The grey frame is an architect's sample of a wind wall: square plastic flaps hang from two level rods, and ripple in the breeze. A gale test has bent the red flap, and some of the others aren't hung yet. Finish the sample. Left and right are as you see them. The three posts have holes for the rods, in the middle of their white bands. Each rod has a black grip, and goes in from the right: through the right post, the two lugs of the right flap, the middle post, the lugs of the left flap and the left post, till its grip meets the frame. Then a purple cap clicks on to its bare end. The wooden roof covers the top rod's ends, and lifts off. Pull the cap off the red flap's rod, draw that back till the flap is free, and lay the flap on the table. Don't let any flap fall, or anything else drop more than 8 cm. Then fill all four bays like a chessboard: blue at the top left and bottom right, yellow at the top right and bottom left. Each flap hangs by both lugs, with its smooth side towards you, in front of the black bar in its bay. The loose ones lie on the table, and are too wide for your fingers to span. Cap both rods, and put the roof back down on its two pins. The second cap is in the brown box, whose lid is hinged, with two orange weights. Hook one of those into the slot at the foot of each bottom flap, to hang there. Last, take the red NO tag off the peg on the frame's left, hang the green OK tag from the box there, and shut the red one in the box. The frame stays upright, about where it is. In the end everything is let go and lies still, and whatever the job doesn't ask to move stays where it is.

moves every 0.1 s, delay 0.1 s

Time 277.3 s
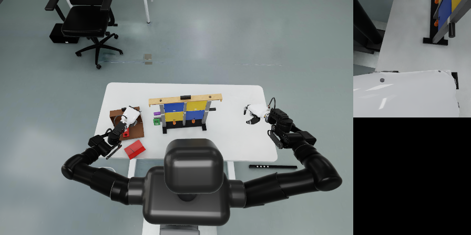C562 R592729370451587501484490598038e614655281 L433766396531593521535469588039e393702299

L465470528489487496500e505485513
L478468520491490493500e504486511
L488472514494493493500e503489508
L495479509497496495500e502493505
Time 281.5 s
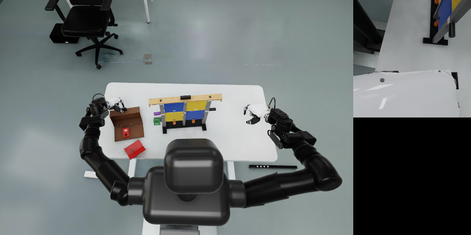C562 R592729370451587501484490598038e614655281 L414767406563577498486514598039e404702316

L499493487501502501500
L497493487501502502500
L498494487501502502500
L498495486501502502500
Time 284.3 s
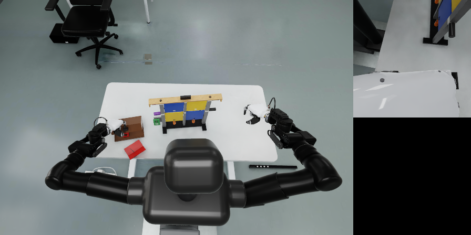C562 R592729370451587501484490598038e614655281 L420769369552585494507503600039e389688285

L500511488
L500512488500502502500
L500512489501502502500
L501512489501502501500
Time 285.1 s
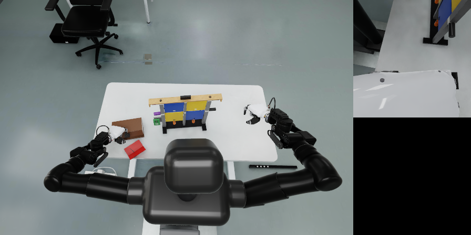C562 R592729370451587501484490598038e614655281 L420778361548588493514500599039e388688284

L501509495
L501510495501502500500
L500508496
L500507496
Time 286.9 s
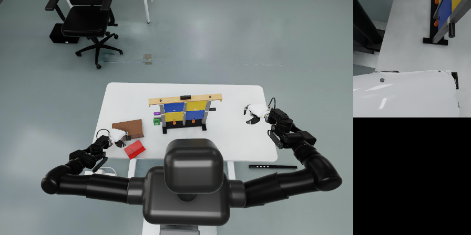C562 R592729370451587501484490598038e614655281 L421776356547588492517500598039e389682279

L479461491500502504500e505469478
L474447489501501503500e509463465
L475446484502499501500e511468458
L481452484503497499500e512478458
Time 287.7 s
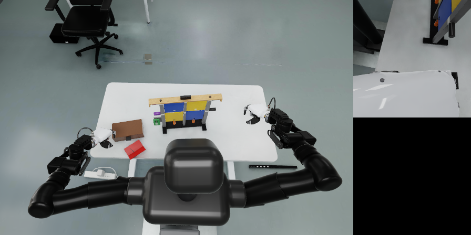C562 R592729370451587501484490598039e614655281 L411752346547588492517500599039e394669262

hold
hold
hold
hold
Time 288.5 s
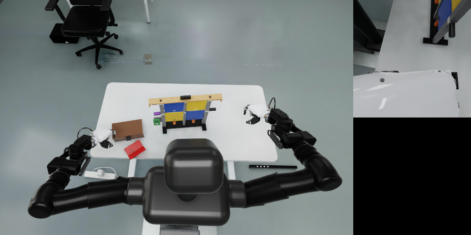C562 R592729370451587501484490598039e614655281 L411752346547588492517499599039e394669262

hold
hold
hold
hold
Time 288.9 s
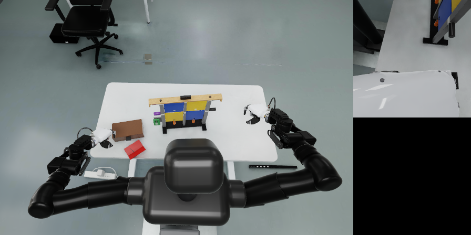C562 R592729370451587501484490598039e614655281 L411752346547588492517499599039e394669262

done
